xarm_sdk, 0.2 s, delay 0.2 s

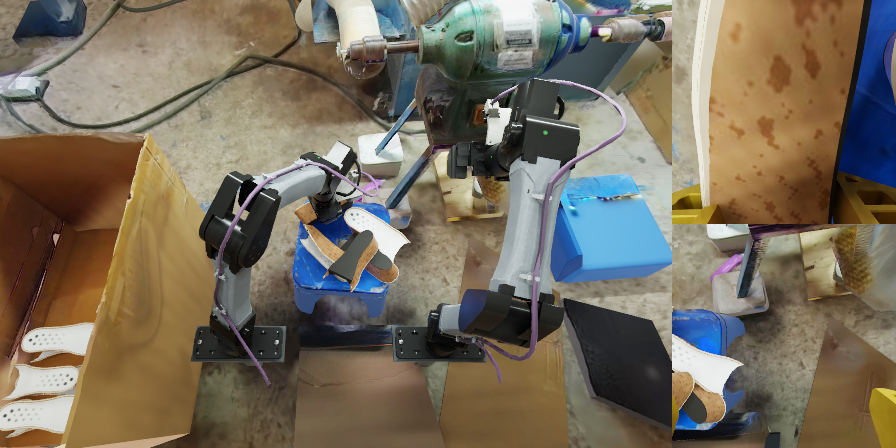R 278 -280 520, 48 0 -88, -2 -100 -2, 93. L 344 38 253, 25 2 -97, -87 -43 -23, 40. Camera -182 5 1137, 47 0 -88, 0 -100 0
right.set_servo_cartesian([277.7, -279.7, 519.6, -178.9, -28.7, -1.8])
right.set_gripper_position(850)
left.set_servo_cartesian([344.2, 37.7, 253.1, -166.4, -5.1, -65.1])
left.set_gripper_position(368)

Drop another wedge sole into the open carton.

right.set_servo_cartesian([277.6, -279.7, 519.6, -178.9, -28.7, -1.8])
left.set_servo_cartesian([350.4, 71.4, 363.1, -160.7, -5.9, -64.6])
left.set_gripper_position(0)
